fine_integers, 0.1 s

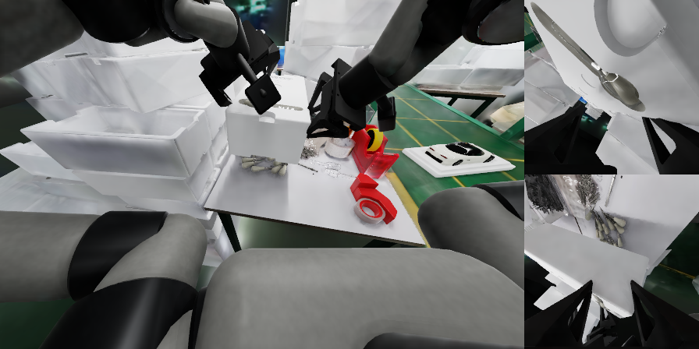R 357 -40 251, 51 41 -76, -86 17 -48, 58. L 429 92 294, 67 -18 -72, -31 81 -50, 90. Base. Camera 65 61 392, 70 1 -71, 0 -100 -1
35729,-3997,25051,-16682,17745,-733,5787,42899,9168,29430,-6311,23484,-4987,9000,0,0,0

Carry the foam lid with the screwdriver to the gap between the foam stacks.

35730,-3693,25357,-16668,17578,-685,5818,42484,8389,29066,-6018,23591,-5102,8931,364,-902,110
